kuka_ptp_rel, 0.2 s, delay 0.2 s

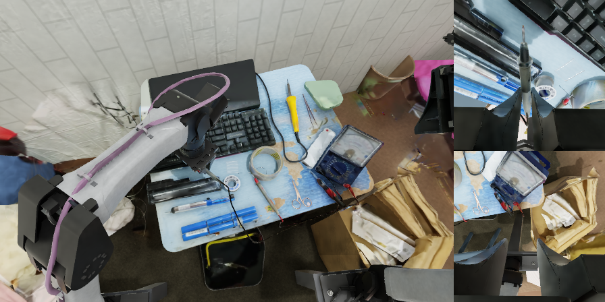R joints -13 91 115 -91 -5 -12, 281 -366 309, 39 0 -92, 0 -100 0, 35. L joints -36 121 103 -71 -6 -81, 316 57 87, 7 8 -99, 70 -71 -1, 11. Camera 94 15 697, 40 -3 -92, -8 -100 0

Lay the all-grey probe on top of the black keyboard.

R: GRIP(36.2)
L: PTP_REL {A1 2.85, A2 2.85, A3 4.19, A4 -1.64, A5 0.16, A6 -3.02}
L: GRIP(0.0)
